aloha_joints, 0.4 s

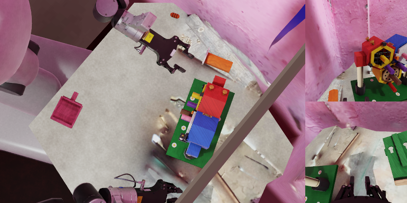R joints 21 53 -48 -97 89 6 -23, 525 -210 46, 79 27 -54, 3 -91 -42, 23. L joints 10 34 30 -113 -26 10 23, 444 142 99, 94 -23 -26, -24 -97 -2, 38. Camera 459 -202 1343, -5 17 -98, 96 29 0
[0.182, 0.585, 0.526, -1.973, -0.460, 0.167, 0.398, 0.55, 0.359, 0.923, -0.834, -1.698, 1.548, 0.107, -0.404, 0.33]

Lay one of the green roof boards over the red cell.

[0.203, 0.570, 0.497, -1.984, -0.445, 0.182, 0.382, 0.58, 0.457, 0.975, -0.872, -1.676, 1.435, 0.250, -0.490, 0.36]
